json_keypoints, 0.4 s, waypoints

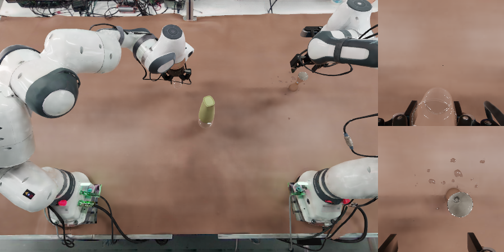R 478 -487 196, 1 0 -100, 1 -100 0, 83. L 495 75 88, 6 2 -100, 3 -100 -2, 47. Camera -87 14 1043, 34 0 -94, 0 -100 0
{"right": {"points": [477.4, -487.0, 316.4, 477.9, -435.1, 196.6, 478.5, -538.3, 196.3]}, "left": {"points": [488.3, 72.7, 207.4, 496.3, 41.5, 87.1, 494.0, 108.1, 88.1]}}

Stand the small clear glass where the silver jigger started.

{"right": {"points": [430.8, -383.7, 368.3, 430.4, -332.3, 248.1, 431.5, -435.6, 248.4]}, "left": {"points": [514.7, 241.9, 211.1, 522.7, 228.7, 91.4, 522.5, 255.0, 91.4]}}
